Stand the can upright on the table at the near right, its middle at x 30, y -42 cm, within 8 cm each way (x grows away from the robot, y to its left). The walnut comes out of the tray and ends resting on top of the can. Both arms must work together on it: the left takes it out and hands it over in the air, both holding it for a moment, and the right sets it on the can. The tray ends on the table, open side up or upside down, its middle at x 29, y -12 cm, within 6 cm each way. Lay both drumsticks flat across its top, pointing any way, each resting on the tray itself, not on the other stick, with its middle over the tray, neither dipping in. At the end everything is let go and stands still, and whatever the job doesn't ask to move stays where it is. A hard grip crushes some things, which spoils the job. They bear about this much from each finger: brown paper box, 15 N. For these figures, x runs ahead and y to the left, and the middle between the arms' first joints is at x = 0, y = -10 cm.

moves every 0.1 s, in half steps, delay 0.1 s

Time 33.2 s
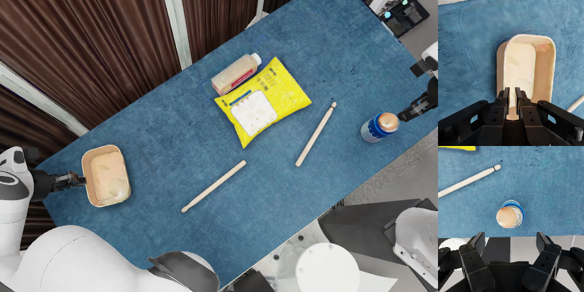C577 R616695320500600500581500558070e672596220 L408731276545588517583452528009e482638214

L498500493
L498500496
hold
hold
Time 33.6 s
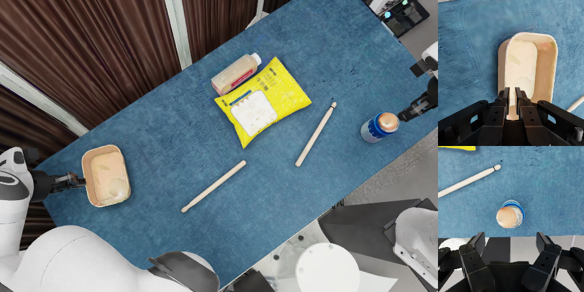C577 R616695320500600500581500558070e672596220 L408731275544588515584453529009e482637214

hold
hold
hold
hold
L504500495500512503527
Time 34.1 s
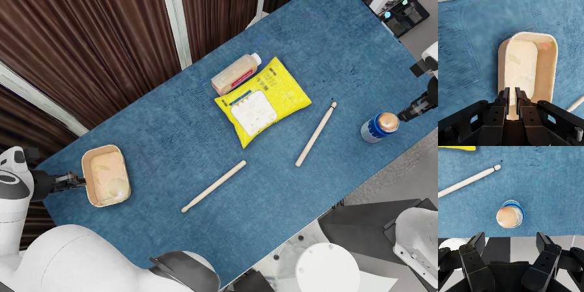C577 R616695320500600500581500558070e672596220 L408731275544589515584454529009e482637215

L510500493502522507527
L521498488508546513524
L529496484513566520516
L537494480515580524508
